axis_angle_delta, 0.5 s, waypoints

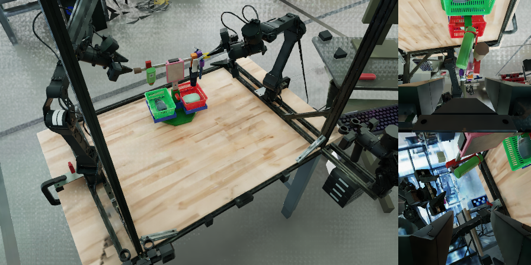R 30 -106 361, 49 81 -32, -35 -16 -92, 35. L 182 181 349, -8 -83 -55, 99 -14 8, 57. Camera -791 462 1036, 57 -36 -74, -53 -85 0

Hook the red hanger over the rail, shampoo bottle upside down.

right position: 0.0 0.0 0.0; gripper: 3.6
left position: -0.2 1.4 0.0; rotation: -0.99 -0.13 0.00 2.8; gripper: 5.7
